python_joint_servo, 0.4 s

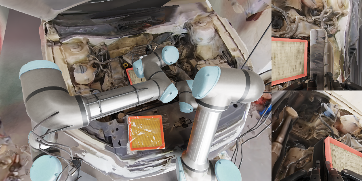R joints 85 -56 126 -171 -34 54, 528 -75 35, 18 82 -55, 72 26 64, 13. L joints 29 -66 82 -114 -46 13, 609 -49 291, 66 25 -71, 67 24 70, 23. Camera -86 24 983, 55 -1 -84, 1 -100 2
right.servo_j([1.484, -0.975, 2.197, -2.991, -0.589, 0.942])
right.gripper.move(0.013)
left.servo_j([0.514, -1.160, 1.422, -1.986, -0.804, 0.226])
left.gripper.move(0.023)

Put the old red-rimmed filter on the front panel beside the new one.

right.servo_j([1.488, -0.971, 2.187, -2.990, -0.589, 0.948])
left.gripper.move(0.000)
